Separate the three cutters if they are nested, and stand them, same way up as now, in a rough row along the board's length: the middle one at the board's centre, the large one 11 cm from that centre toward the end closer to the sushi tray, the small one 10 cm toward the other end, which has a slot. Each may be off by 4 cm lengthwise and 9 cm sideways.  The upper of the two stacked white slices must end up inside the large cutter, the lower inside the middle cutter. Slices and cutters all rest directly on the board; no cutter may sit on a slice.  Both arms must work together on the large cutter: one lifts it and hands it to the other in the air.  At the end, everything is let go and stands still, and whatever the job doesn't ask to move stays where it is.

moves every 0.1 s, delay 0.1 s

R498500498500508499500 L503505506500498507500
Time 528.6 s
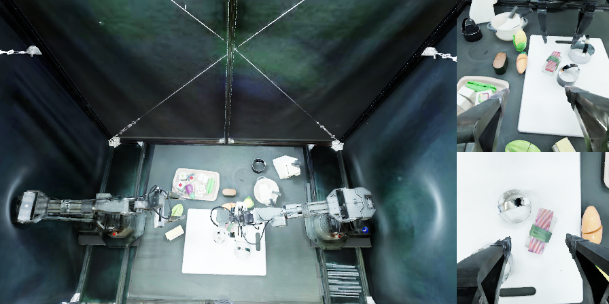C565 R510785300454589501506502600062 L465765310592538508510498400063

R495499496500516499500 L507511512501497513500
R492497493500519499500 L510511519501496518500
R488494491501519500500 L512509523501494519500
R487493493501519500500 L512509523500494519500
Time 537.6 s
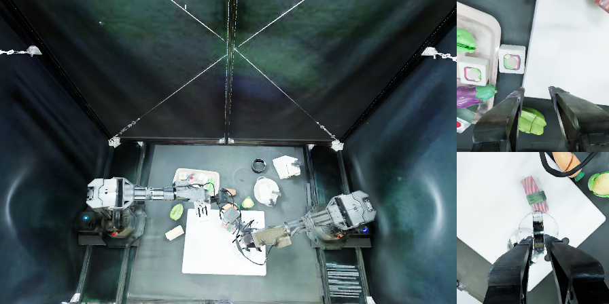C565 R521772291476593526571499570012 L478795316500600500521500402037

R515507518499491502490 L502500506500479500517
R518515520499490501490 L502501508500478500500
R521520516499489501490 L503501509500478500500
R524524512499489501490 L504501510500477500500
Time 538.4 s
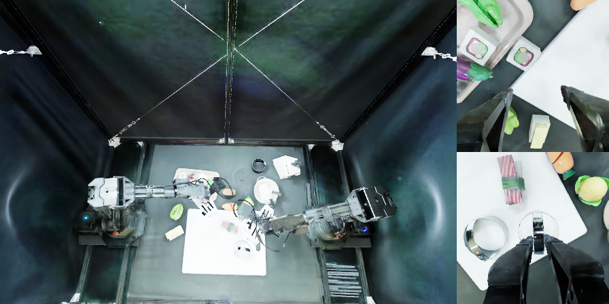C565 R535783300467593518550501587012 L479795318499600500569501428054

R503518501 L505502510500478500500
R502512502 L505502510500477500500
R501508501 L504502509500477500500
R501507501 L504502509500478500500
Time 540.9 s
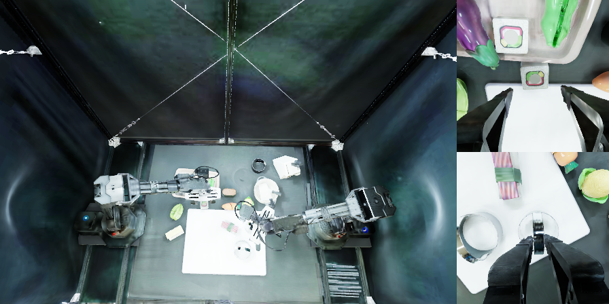C565 R535787300468593517550501587012 L481801325498600501600502503054

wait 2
R503508497 L498509501
R505516494501499499490 L497518503500501501500
R503519494 L497522503
R501518495 L498522502
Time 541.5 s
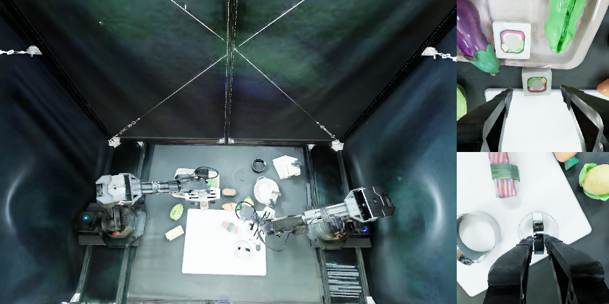C565 R536791300468593518550501586012 L481805325498600501600502504054

R500514498 L499517500
R500510498 L499513499
R499504499501500501490 L501507499
R499503501 L502502499
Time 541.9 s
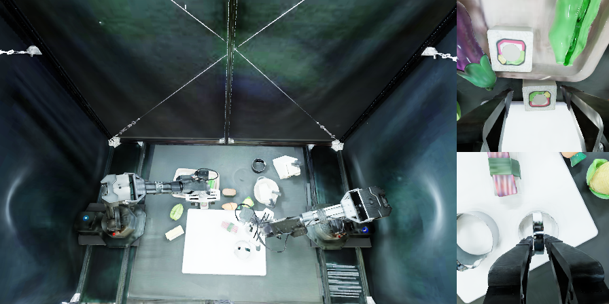C565 R536794299468593518550501587012 L480810326497600501600503504054

R500502501500500500525 L502500499
R500502500500500499525 L502499499
R500502500500500499519 L502499499
L503498499
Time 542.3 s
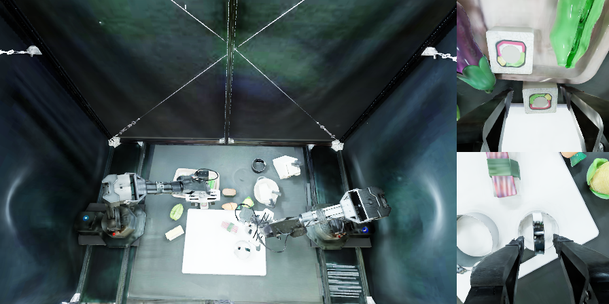C565 R536795299468593518551500586035 L480811326497600501600503503054

L502498499
L502498499
L503498500
R498498500 L502498500500501499472
L502499499500501499472
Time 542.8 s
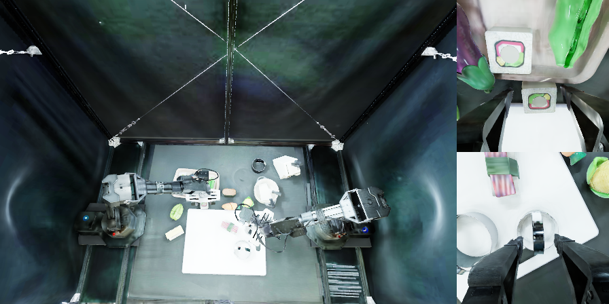C565 R536795300469593518551500586035 L480811326497600501600503503042

L501499500500500499484
L501499500500500499491
L500500500500500500491
L500500499500500500491
R499490498
R501481496
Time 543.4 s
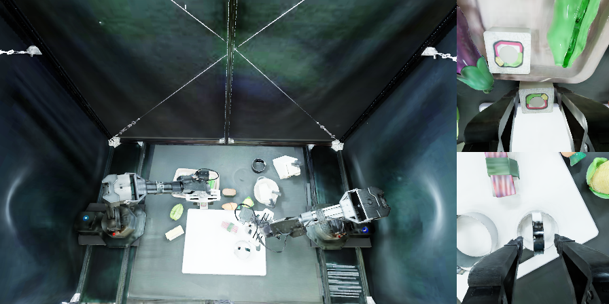C565 R536795300469593518551500586035 L481811326497600501600503503036

R496475486500494501500
R491474476500488501500
R485478468499485501500 L502491500
R481482465499485501500 L505482500500499500490
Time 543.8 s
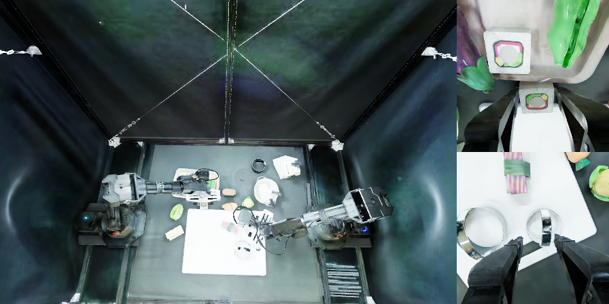C565 R533787294467593515541500591035 L481810326497600501600503503036

R479485465499485501500 L504471497500496500490
R479487465500485500500 L504462492500493499490
R479488466500485501500 L502465482501491499490
R479489465500485501500 L502469474501491498490
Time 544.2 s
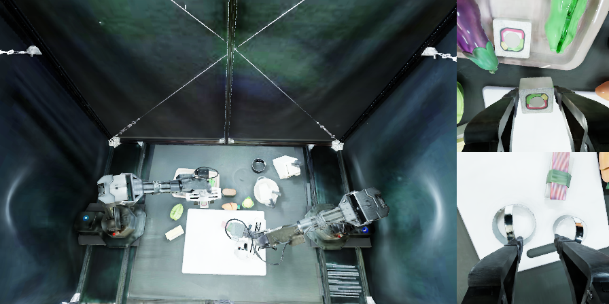C565 R526782283465593509524500597035 L481801324496600500599504511036

R488501476499490500500 L501478466500492499490
R496512487499496500500 L501484464500493499490
R500511495 L499490462500492499490
R502507498 L497494461500492500490
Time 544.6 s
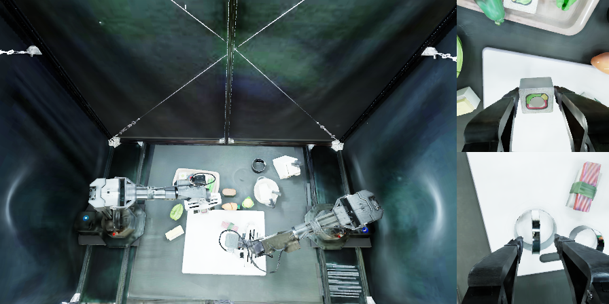C565 R522783277463593505515500599035 L482795312498600501598502522036

R504505499 L496497461500492500490
R504505499 L496498462500492501490
R504505499 L496499462500492501490
R503503499 L495500461500492501490
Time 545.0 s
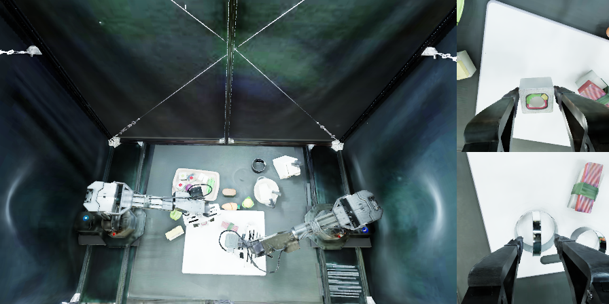C565 R522784277463593505515500599035 L482794298498600501594502533036

R502501499 L495502462500492501490
L495503464500492500490
L496503476501495500490
L496507481501496501490
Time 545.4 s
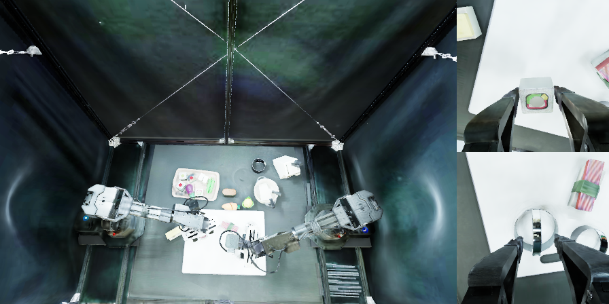C565 R523785277464593505515500599035 L482794287498600501591501541036

L496510485500496501490
L496513485500496502490
L496513487500496502490
L495511491501498502490
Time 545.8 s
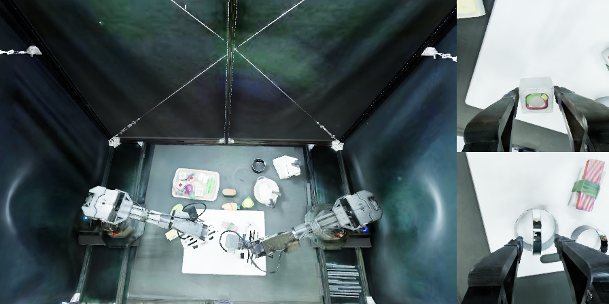C565 R523785277464593505515500599035 L482796281499600501588501547036

L495511496
L494512499
L494514501
L494514501
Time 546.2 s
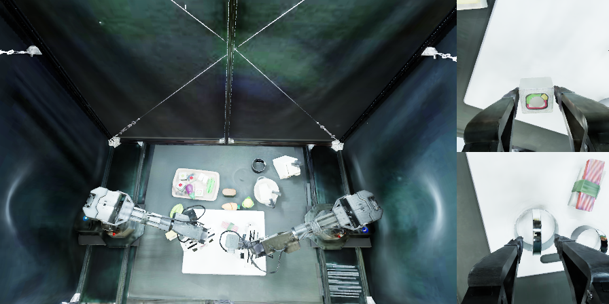C565 R523785277464593505515500599035 L481798280499600501588500547036

L494514501
L494513501
L495510501
L494507501
